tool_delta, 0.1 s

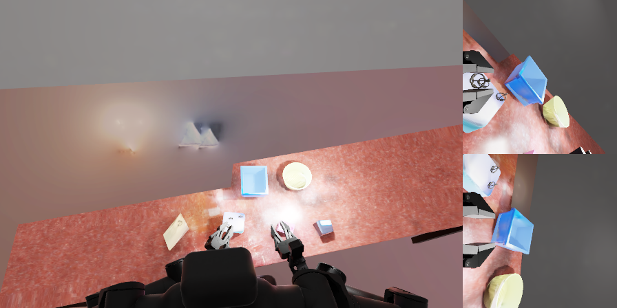R 179 1176 245, -33 31 89, 94 0 35, 33. L -22 1224 253, 41 33 85, 75 42 -52, 22. Camera 1344, 0 90 43, 100 0 0

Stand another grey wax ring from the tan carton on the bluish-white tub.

R500500500500500500501 L500516512513504487497
